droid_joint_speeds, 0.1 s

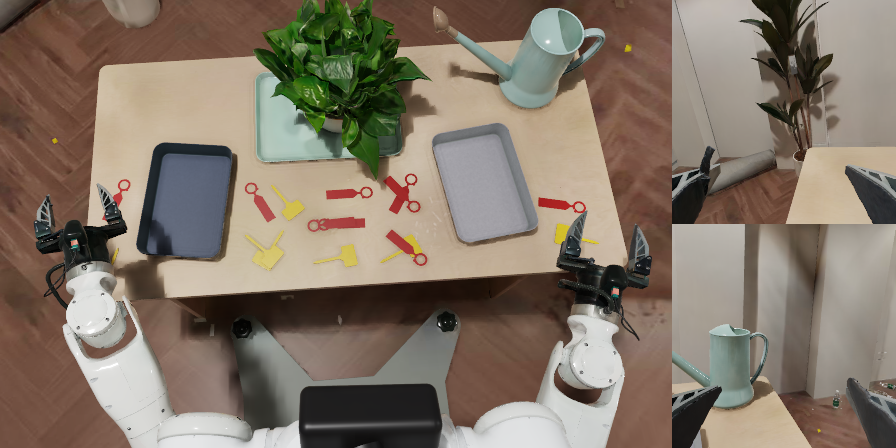R joints -126 -81 126 -126 24 7 4, 367 -454 241, 96 -29 0, -29 -95 6, 82. L joints 104 -75 -126 -112 -10 22 -12, 446 510 231, 94 32 -13, 30 -94 -16, 82. Camera 74 30 1177, 31 0 -95, -1 -100 0

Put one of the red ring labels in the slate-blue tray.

[0.18, 0.01, -0.01, 0.03, 0.40, 0.70, -0.11, 0.49, -0.16, -0.09, 0.34, -0.09, 0.10, 0.47, 0.24, 0.49]
